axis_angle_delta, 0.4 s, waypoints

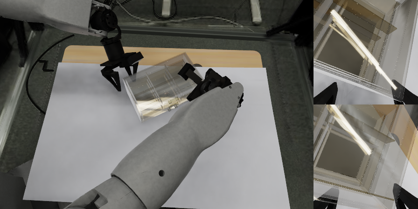R 798 -45 67, 17 50 -85, 89 28 35, 72. L 595 109 52, -10 -67 -73, -89 -27 37, 71. Camera 508 -273 726, 19 35 -92, 86 -50 -2

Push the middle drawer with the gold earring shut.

right position: -0.1 0.6 -0.1; rotation: -0.19 0.39 -0.90 0.5; gripper: 7.2
left gripper: 7.1
